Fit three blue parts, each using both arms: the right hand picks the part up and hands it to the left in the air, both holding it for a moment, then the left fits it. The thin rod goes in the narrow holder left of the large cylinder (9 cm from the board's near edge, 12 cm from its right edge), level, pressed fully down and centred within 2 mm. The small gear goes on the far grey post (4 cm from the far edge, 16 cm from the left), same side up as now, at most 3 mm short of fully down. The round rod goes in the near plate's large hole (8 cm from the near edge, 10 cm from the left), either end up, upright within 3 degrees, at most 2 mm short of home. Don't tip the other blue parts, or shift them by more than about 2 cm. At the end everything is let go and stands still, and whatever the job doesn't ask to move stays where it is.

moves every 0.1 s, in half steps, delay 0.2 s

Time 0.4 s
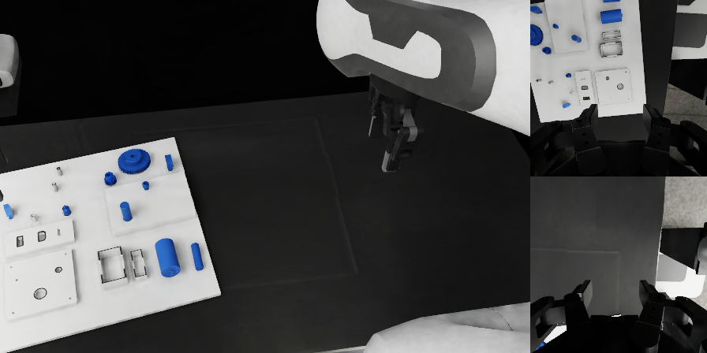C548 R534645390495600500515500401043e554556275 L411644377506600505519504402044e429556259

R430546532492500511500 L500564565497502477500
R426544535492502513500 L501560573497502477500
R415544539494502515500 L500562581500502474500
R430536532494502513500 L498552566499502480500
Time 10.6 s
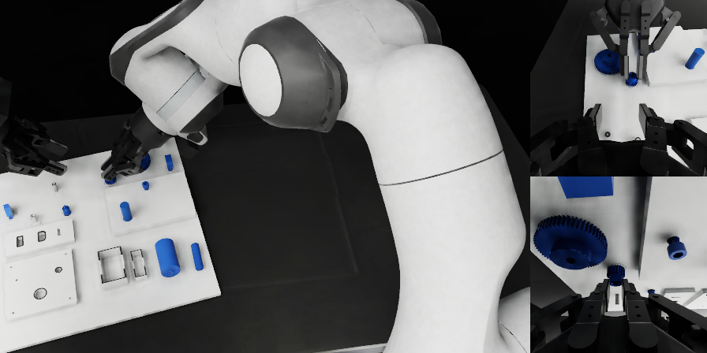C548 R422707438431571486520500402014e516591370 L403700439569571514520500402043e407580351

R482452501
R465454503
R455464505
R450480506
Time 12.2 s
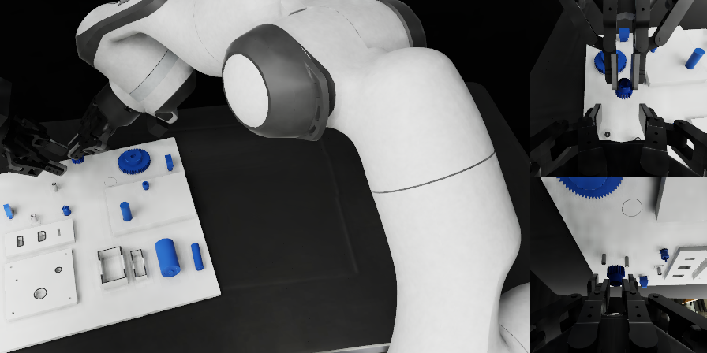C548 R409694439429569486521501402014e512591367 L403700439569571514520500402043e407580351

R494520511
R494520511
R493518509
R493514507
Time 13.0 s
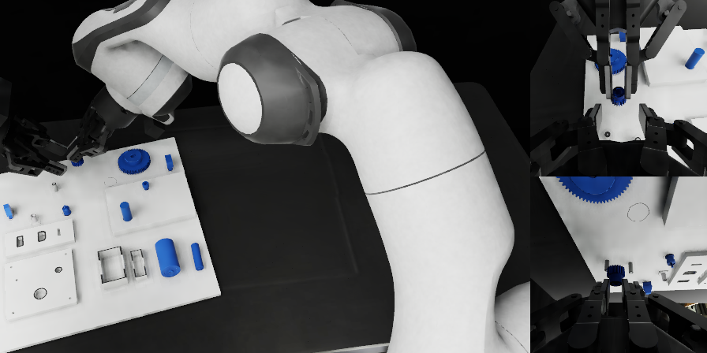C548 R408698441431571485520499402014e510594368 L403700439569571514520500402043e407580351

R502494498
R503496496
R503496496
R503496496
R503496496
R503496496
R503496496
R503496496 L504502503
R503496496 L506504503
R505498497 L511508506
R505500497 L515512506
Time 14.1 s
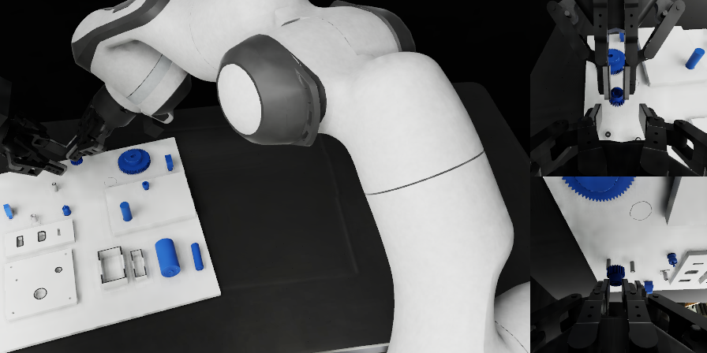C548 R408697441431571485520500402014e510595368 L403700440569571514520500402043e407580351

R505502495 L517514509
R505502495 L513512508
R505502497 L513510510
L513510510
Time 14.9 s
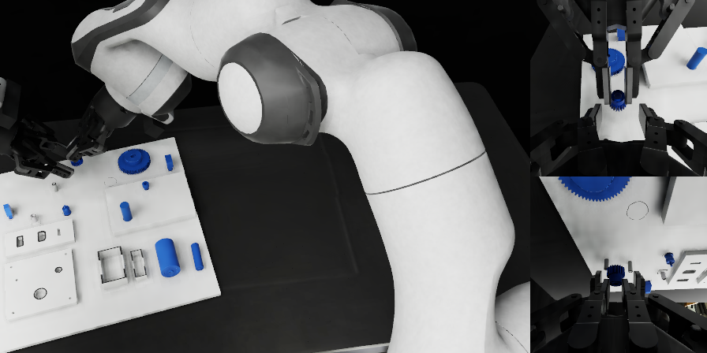C548 R408697441431571485521499402014e510594368 L406703440569571512519499402043e408581352

L506500511
L506500511
L507500509
L507500509
L505500507
L501498504
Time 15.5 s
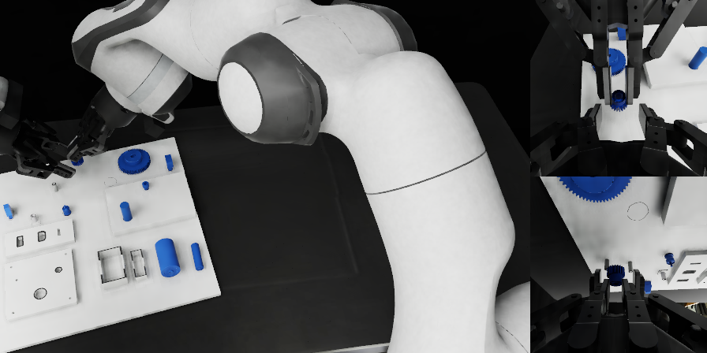C548 R408697441431571485520499402014e510594368 L406703440569572513519499402043e408582352

hold
hold
hold
hold
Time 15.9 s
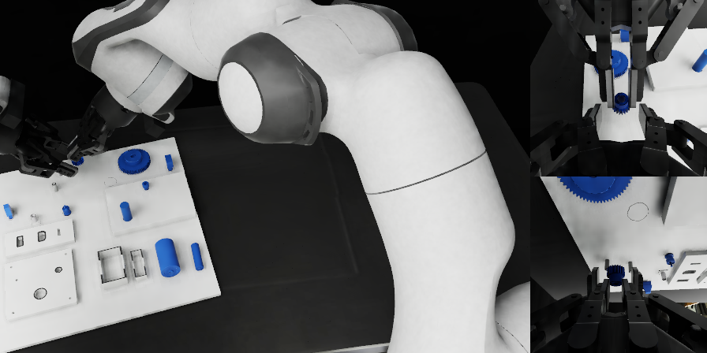C548 R408697441431571485520499402014e510594368 L407703441569571514520500402043e408582352

hold
hold
hold
hold
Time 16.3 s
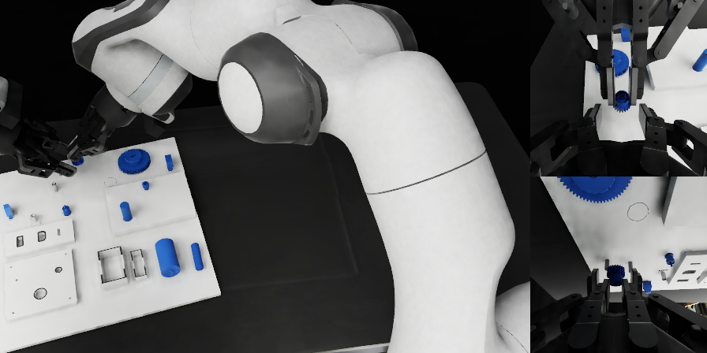C548 R408697441431571485520499402014e510594368 L406703441569571514520500402043e408582352

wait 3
L500498498500500500460
L500498498500500500460
L500498498500500500460
L500498498500500500475
L500500500500500500480
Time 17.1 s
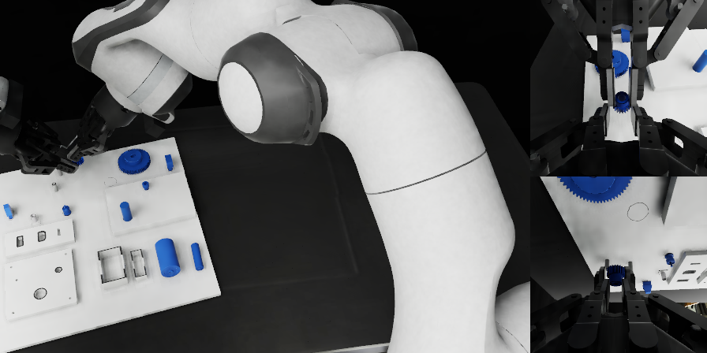C548 R408697441431571486520500402014e510594368 L407703441569571514520500402020e408582352

L500500500500500500480
L500500500500500500480
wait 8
R498500498500500502522
R498500498500500502522
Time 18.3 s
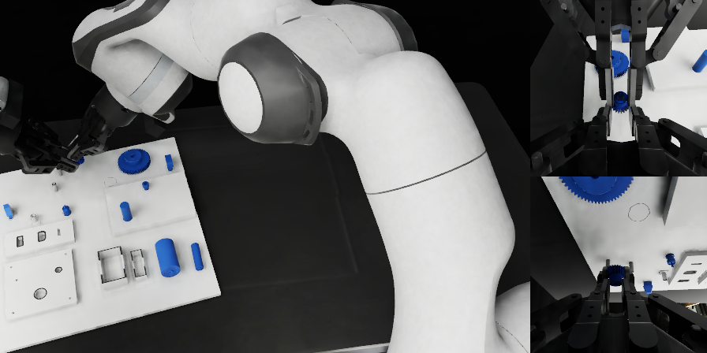C548 R408697441431571486520500402014e511594368 L407703441569571514520500402020e408582352

R498500498500500502522
R500500500500500500513
R513490508
R522482512
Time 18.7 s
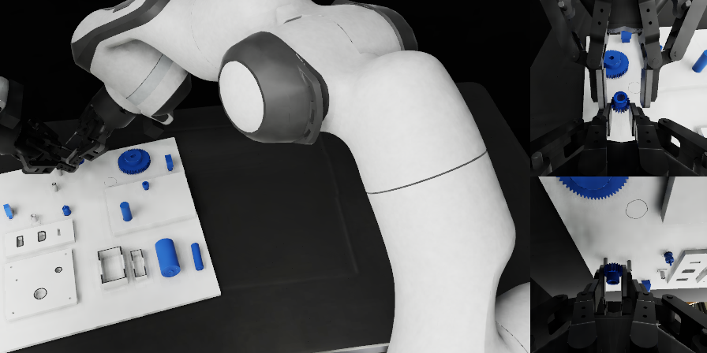C548 R407697440431571485521499402036e511594368 L407703441569571514520500402020e408582352

R546466503 L494500499
R566454492 L486502500
R578458464500498500500 L471504502
R582468438500496500500 L459506504
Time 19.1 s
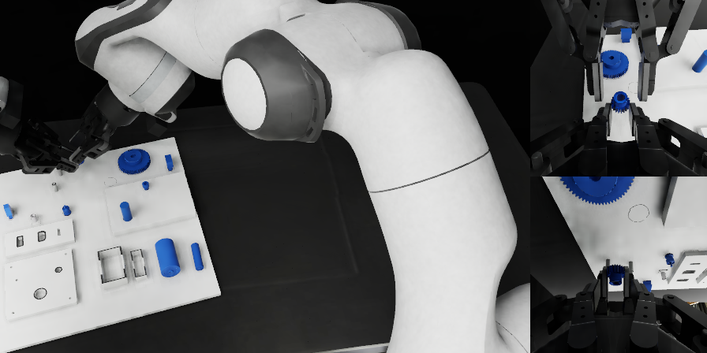C548 R411696442431571486521500402036e513591368 L406703441569571514520500402020e407582352

R577478421 L451508505
R575488410498496502500 L451512505
R573494410 L455518503
R569496418500500500500 L461524502498506500490
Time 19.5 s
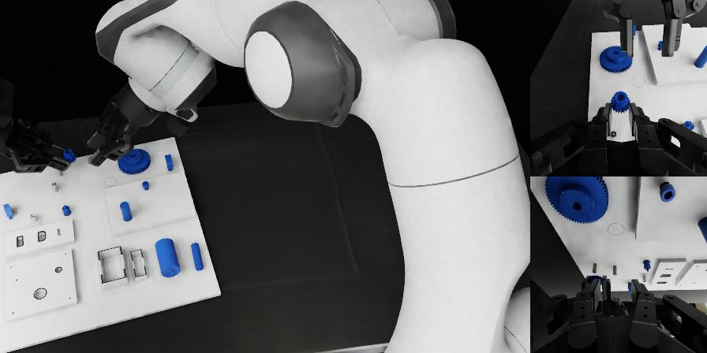C548 R421694433432571483525500403036e518583365 L401702442569570517523500403020e406583352

R556494438 L470524499498508502490
R550492449502502500500 L480524499498508502490
R541490460 L486522496498510502490
R535492467 L491518495500510502490
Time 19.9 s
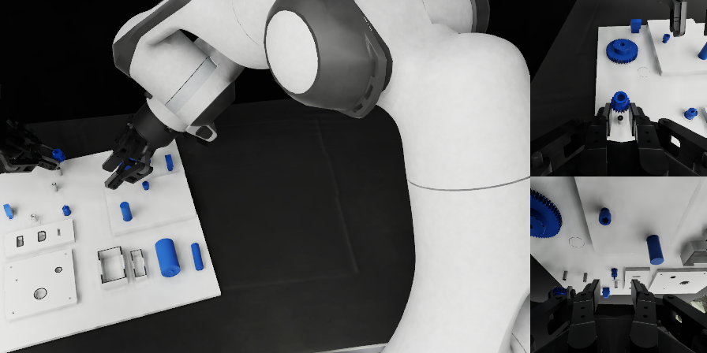C548 R430695422433571480528499404036e522576361 L397704443569570518524500403020e403584353

R533492473 L491518495500510502490
R528492478 L491516493500510502490
R523490483502506500500 L491516493500510502490
R520490489 L491516493500510502490
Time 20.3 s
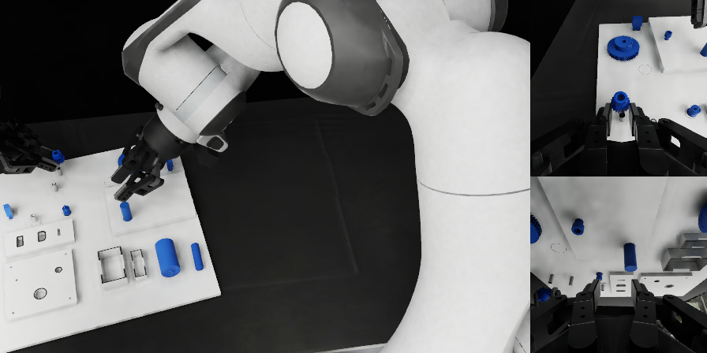C548 R434696416433571479529499404036e524573358 L397705443569570517524500403020e403586353

R515488496 L491516493500510502490
R512490498502506502500 L491518493500510502490
R512494498502506502500 L491520493500510502490
R510496500502506502500 L491520493500508502490
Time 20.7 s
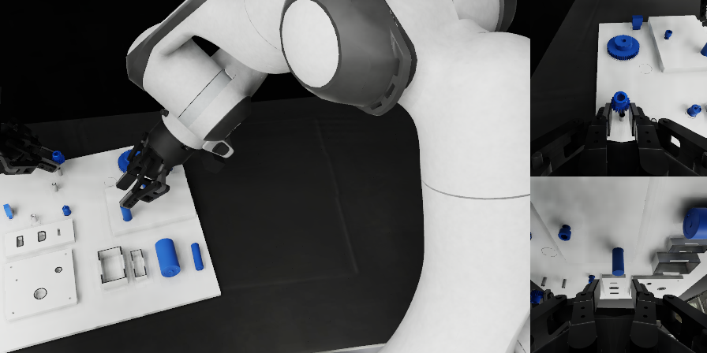C548 R436696414433571479529499404036e525572357 L397705443569570517524500403020e403586354

R508494501502506502500 L491518493500508502490
R505490505502506502500 L493514493500508502490
R503488507502508502500 L493510495500506502490
R503486509502508502500 L493508495500506502490
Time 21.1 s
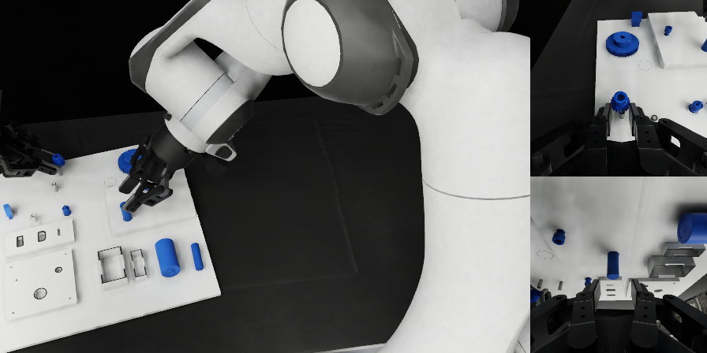C548 R437697413434571478530499405036e525571357 L396707443569570517523500403020e403587354

R503486509502508502500 L493508495500506502490
R505488507502506502500 L495508495498506502490
R503492505 L497506495
R504496503 L498504498
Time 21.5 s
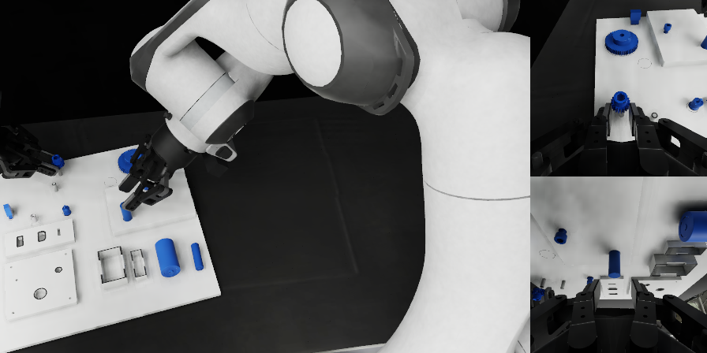C548 R437696414432571480528499404036e526571356 L396708442569570516522500402020e402588354

hold
hold
hold
hold
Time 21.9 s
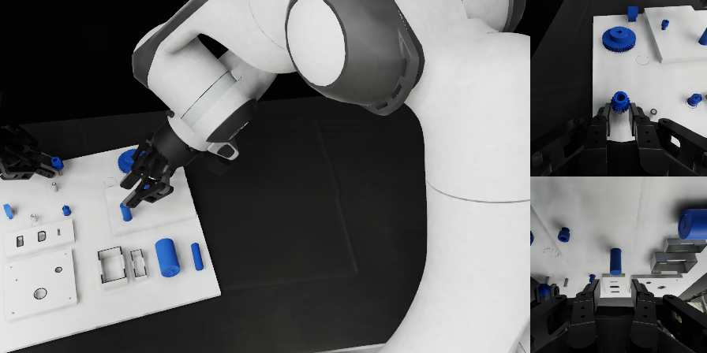C548 R438695414432571481527500404036e526570356 L395708442569571514520500402020e402588355

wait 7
L500500500
L500504500
L500506500
L500510500
L500512500
L500514500
L500514500
L500512502
L500510502
L499508504
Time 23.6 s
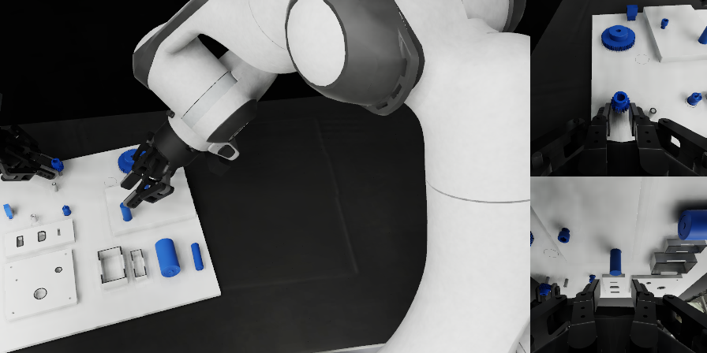C548 R438695414432571481527500404036e526570356 L395709442570570514520499402020e402589355

L499508504
L499508504
L499508504
L500506502
L500504502
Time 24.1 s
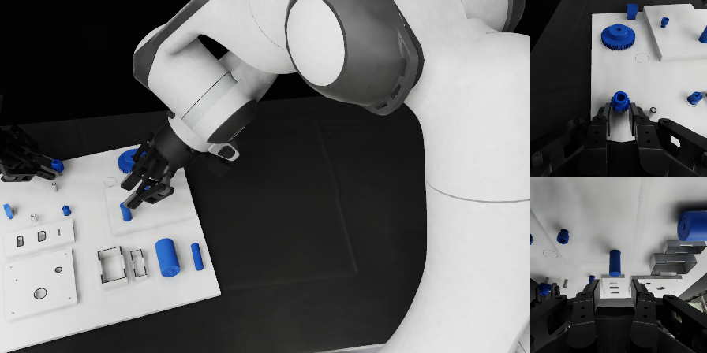C548 R438696414432571481527500404036e526570356 L395710442570571514520499402020e402589355

hold
hold
hold
hold
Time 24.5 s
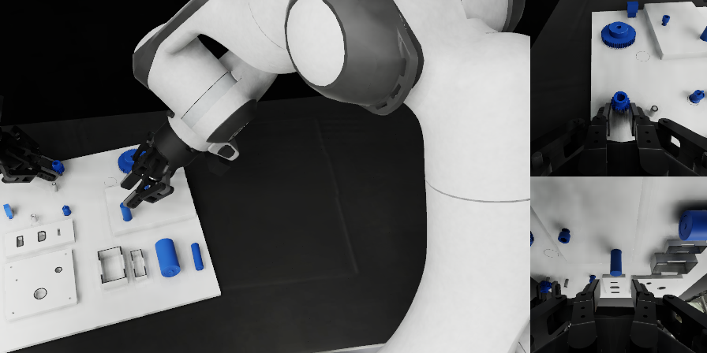C548 R437696414432571481527500404036e526570356 L395710442569571514520499402020e402590356

hold
R498502498 L502498500500500500514
R496506497 L502498500500500500512
R492514497 L502496500500500500512
R488522496 L502496500500500500505
R488526498 L496486499
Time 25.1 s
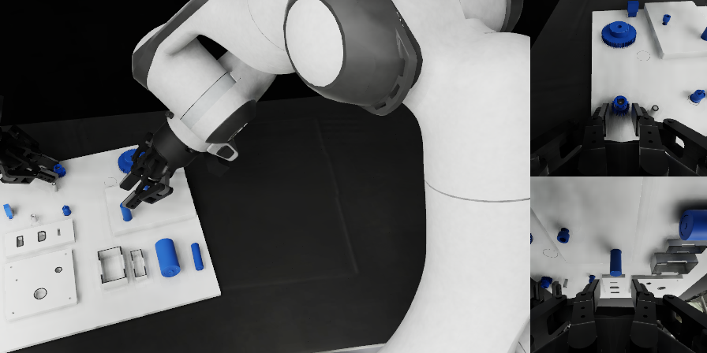C548 R437696414432571480527500404036e526571356 L395711442569571514520499402032e402590356

R488528500 L492476497
R488524500 L479450493
R490518502 L467424489
R491510503 L472416461
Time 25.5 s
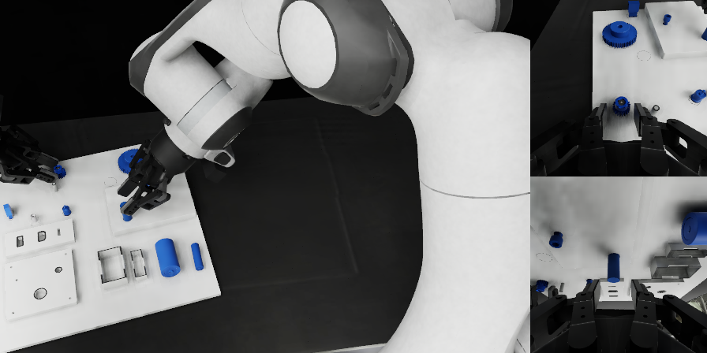C548 R436700413432571480527499404036e524573358 L395710443569571514520500402032e402589355

R493504503 L478416434498498500500
R495500503 L499436405
L520456382494498497500
L534472370496498497500
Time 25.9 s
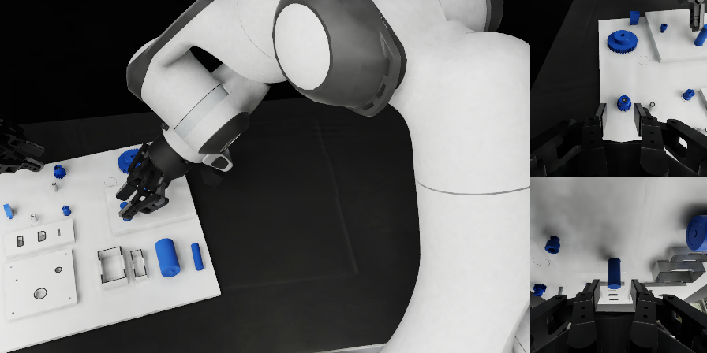C548 R435701413432571480527499404036e524574359 L390700440568571516522502402032e402584351

L537480368
L537482368
L534480372500498500500
L525478403
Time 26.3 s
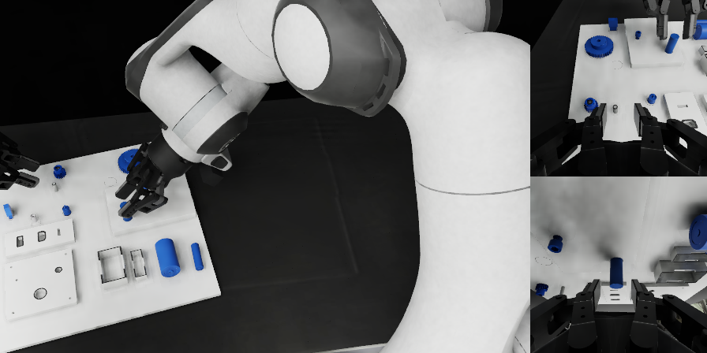C548 R434701413432571481527500404036e523574359 L394699426569571516523499403032e403575344

L525478405502496500500
L527478403
L531480393
L531478389504496501500
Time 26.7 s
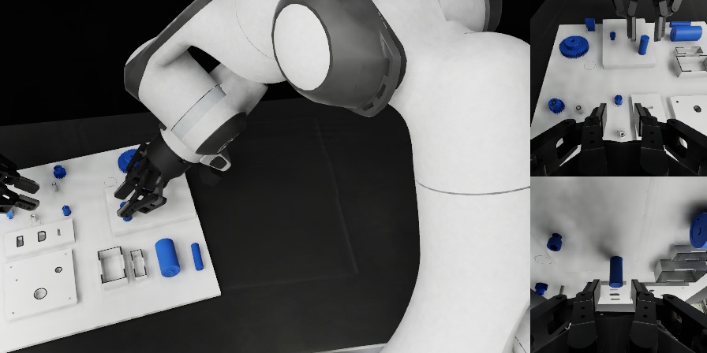C548 R434701413432571481527500404036e523574359 L397698413569571516524498403032e405568337

L530478395504496499500
L526476409504494499500
L524476425504494499500
L520478438504496499500
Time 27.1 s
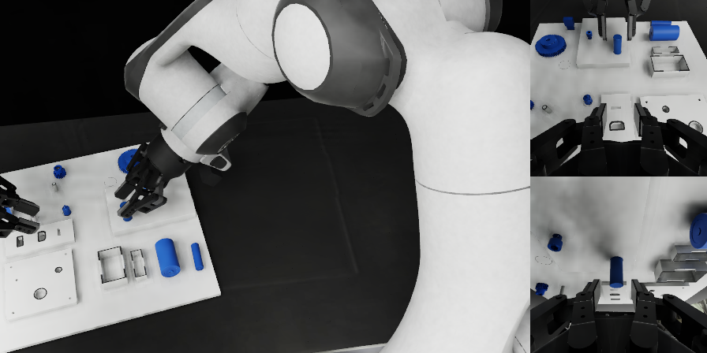C548 R434701413432571481527500404036e523574359 L400698401568571516525498403032e407563331

L516480452506496499500
L514484460506496499500
L512484463504496499500
L511486465
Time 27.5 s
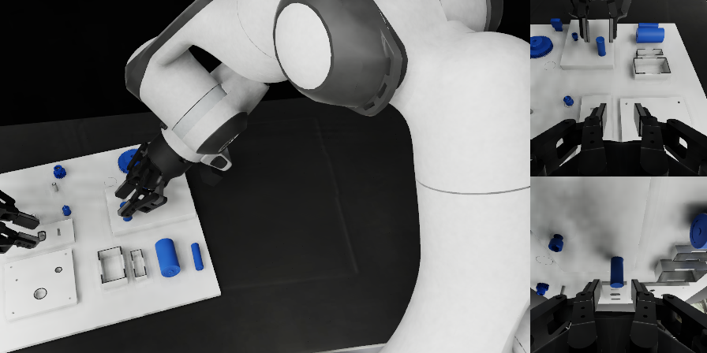C548 R434701413432571481527500404036e524574359 L402697394568571517526498403032e409560326

L511484465504496499500
L511484465506498499500
L511484465506498499500
L509484471506498499500
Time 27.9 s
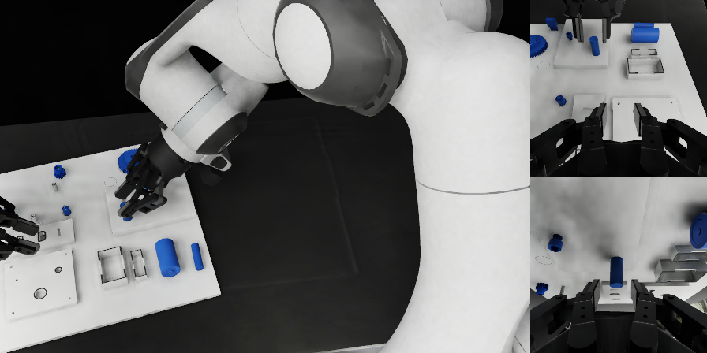C548 R434701413432571481527500404036e524574359 L403697392568572517526498403032e409559324

L508484477504496499500
L507484483
L506484485
L506486485
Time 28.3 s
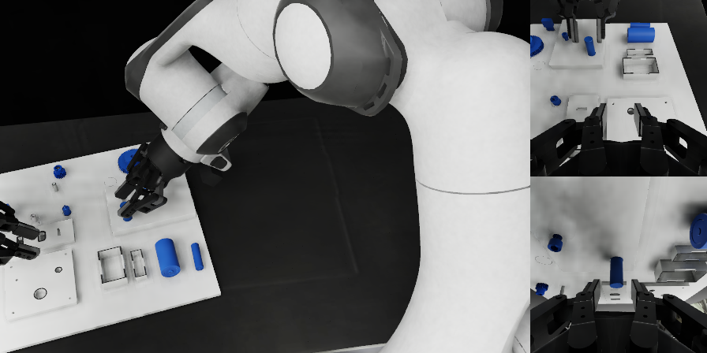C548 R434701413432571481527500404036e524574359 L403697390568572517526498403032e409558323

L506486485
L506486487
L503488492
L502492498
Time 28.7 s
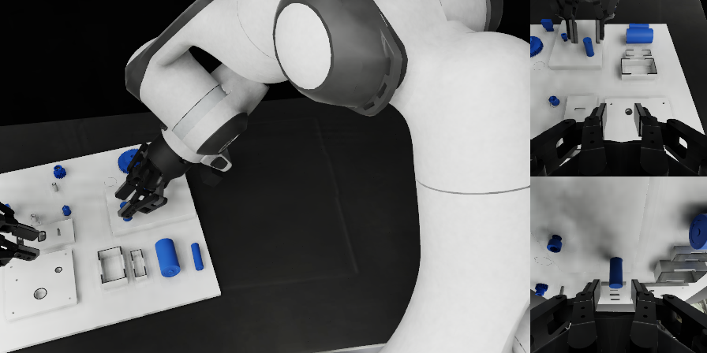C548 R434701413432571481527500404036e524574359 L403696388568571518527498404032e410558321

hold
L499502504
L499506504
L500506502
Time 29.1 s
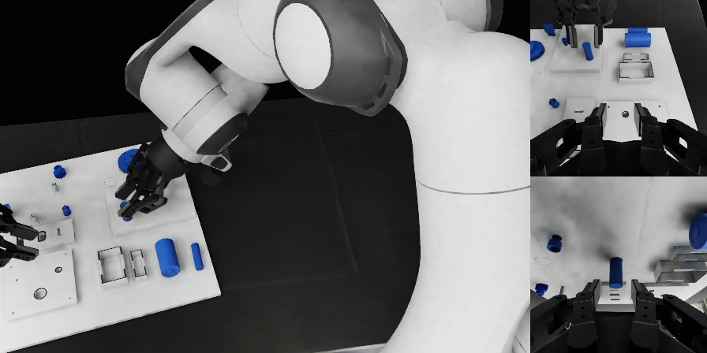C548 R434701413432571481527500404036e524574359 L404694388568571520528500404032e410557319

L500506502
L500506502
L500506502
L500506502
L500506502
R502500498500500500464 L500506502
R502500498500500500464 L500506502
R502500500500500500465 L500506502
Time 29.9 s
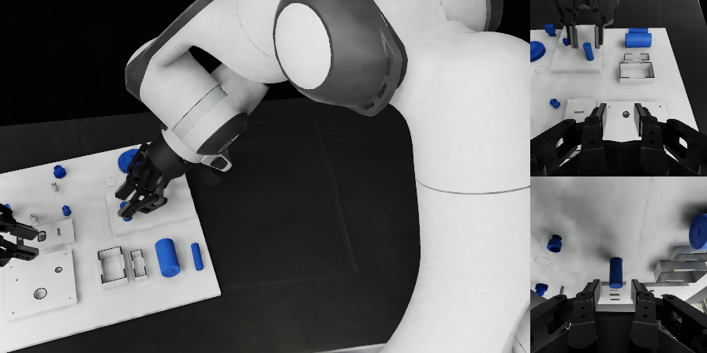C548 R434701413432571481527500404035e524574359 L404694388568571520528500404032e410557319

R500498500500500500481 L500506502
R500498500500500500485 L499504504
R500498500500500500485 L499502506
R500494500500500500485 L499500506
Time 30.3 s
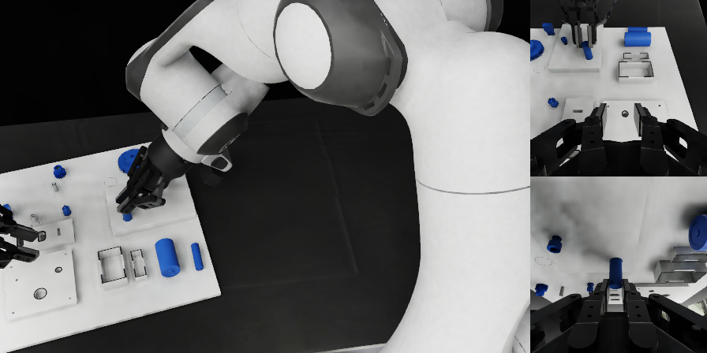C548 R435701413432571481527500404015e524574359 L404695387568571519528500404032e410557320

R500492500 L499498506
R500480500 L499498506
R500470500
R500456498
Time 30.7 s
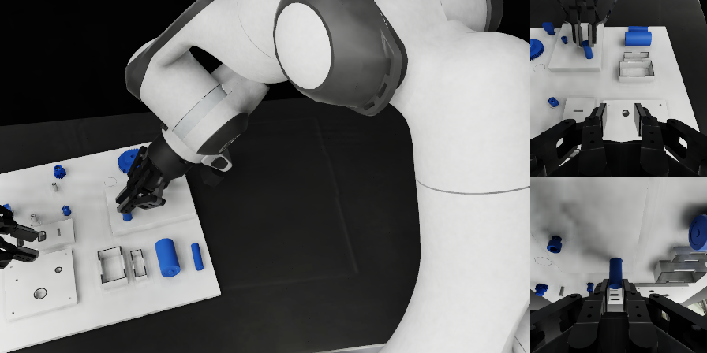C548 R435701413432571481527500404015e524574359 L404695388568571520528500404032e410557320

R502442498
R492440489
R481442479
R462458458
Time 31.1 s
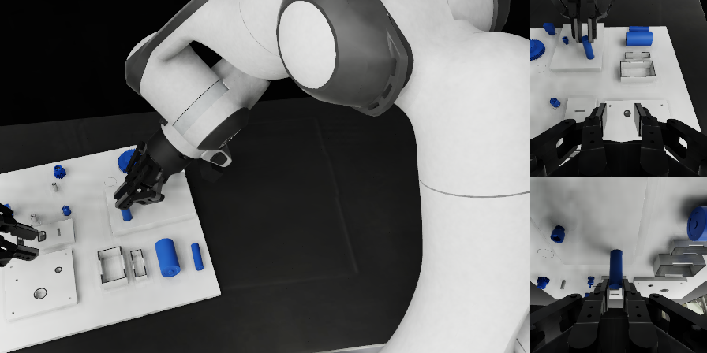C548 R434696413431570481527501404015e524572357 L404695388568571519527500404032e410557320

R447478439
R447492439497502493490
R441500438499504494490
R437502438499504496490
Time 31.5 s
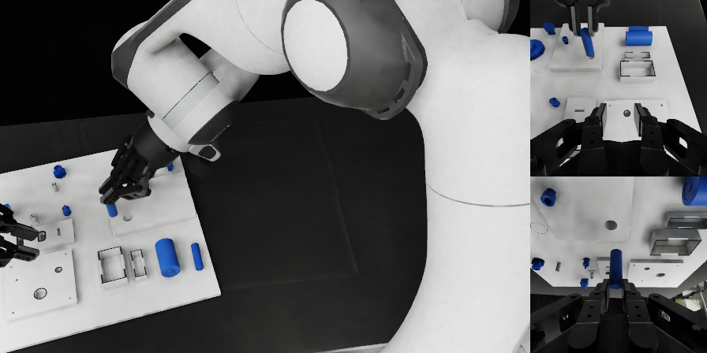C548 R428691407431569480529501404015e524569353 L404695388568571519527500404032e410557320

R442502446501506496490
R445502451499506496490
R452502460499506496490
R457504467499506496490
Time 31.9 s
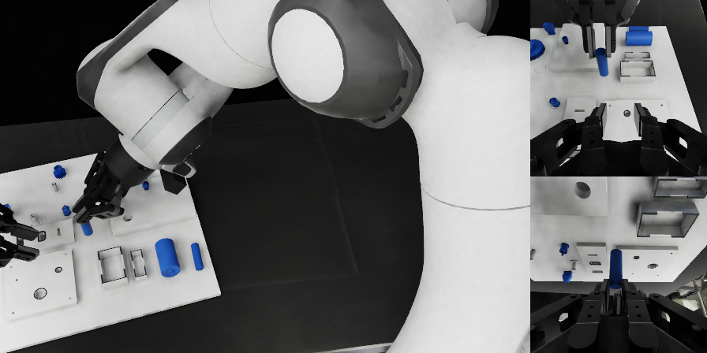C548 R419691398432570479529501404015e521569351 L404695388568571519527500404032e410557320

R464504474498506498490
R467506481498506498490
R474506488498506498490
R477508490498506498490
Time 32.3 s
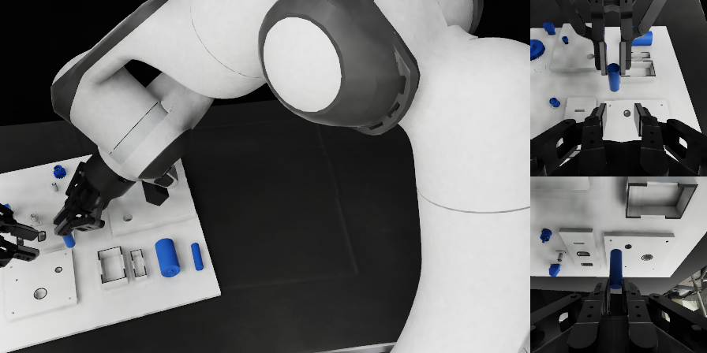C548 R414691392432570479530501405015e519569349 L404695388568571519527500404032e410557320

R477510492498508498490
R475510492498508498490
R473510490498506498490
R474510488498506498490
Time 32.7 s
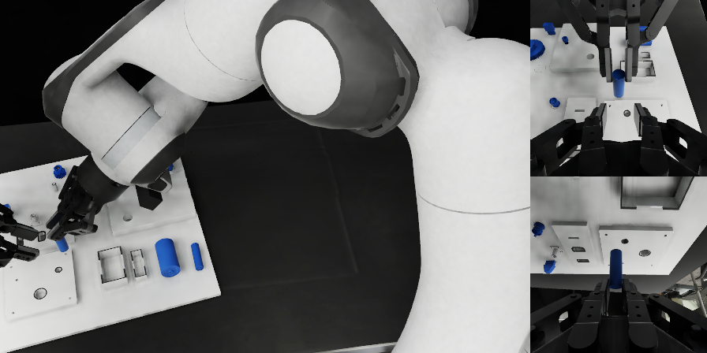C548 R412690391432570480529501404015e518569349 L404695388568571519527500404032e410557320

R477510492498506498490
R480510499498506498490
R484510502498506498490
R485510506498506498490
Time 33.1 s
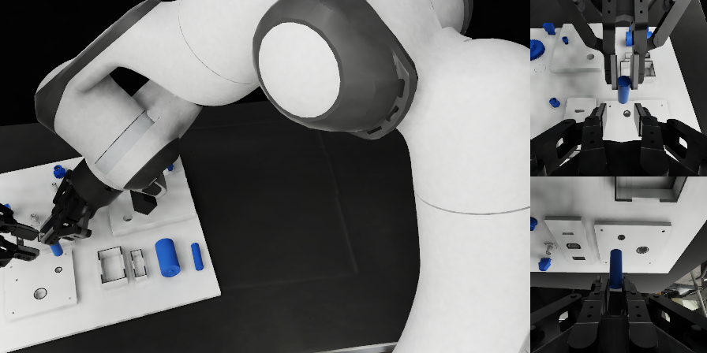C548 R411690389432570480530501404015e517569348 L404695388568571519528500404032e410557320

R485510506498506498490
R485510506498506498490
R485508504
R485506506
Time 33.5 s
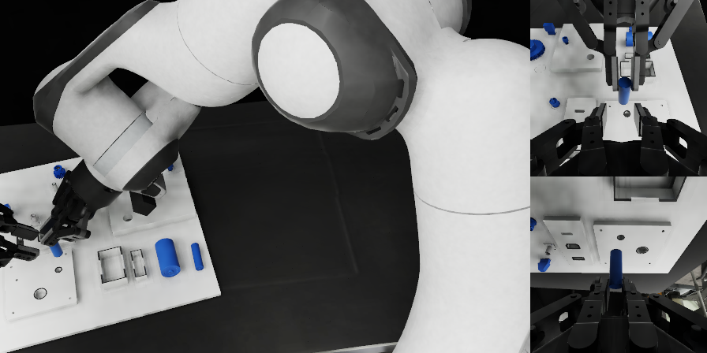C548 R411691389432571480529500404015e517569349 L404695388568571519528500404032e410557320

R489502506
R493500507
R499500506
R501498504
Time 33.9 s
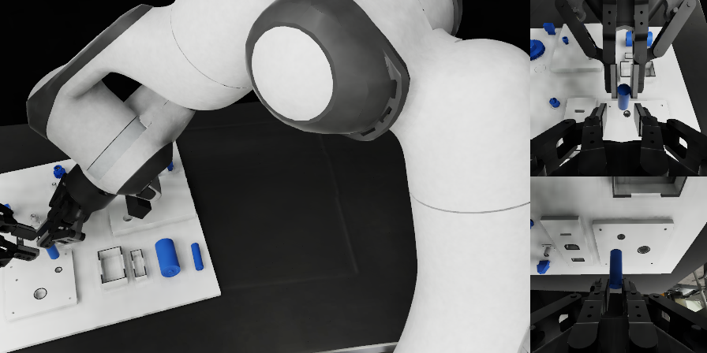C548 R409692389432571481527500404015e516570349 L404695388568571519528500404032e410557320

R504498501
R504498499
R502498498
R503498496
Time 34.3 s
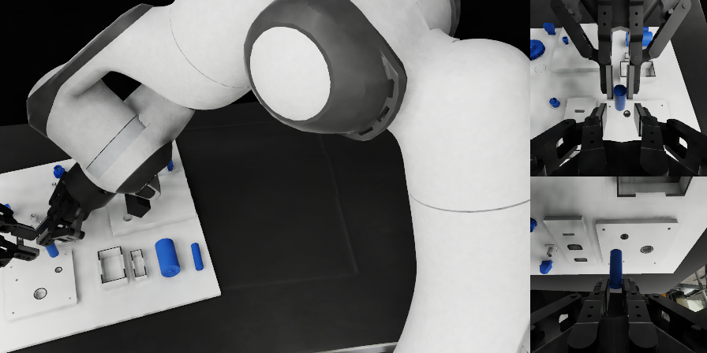C548 R409692390432571481527500404015e515570349 L404695388568571519528500404032e410557320

R503498496
R503498496
R502498498
R502498498
R502498498
R502498498 L504502499500502500508
R502498498 L508504501500500500508
R502498498 L512508502500500500507
R502498498 L516512502
R502498498 L519516505
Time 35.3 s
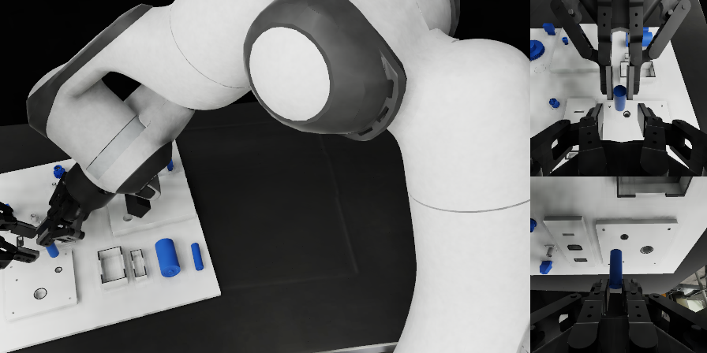C548 R409692389432571481527500404015e515571349 L404695388568571519527500404040e410557320

R502498498 L518518503
R502498498 L518520501
R502498498 L516524500
L512522500
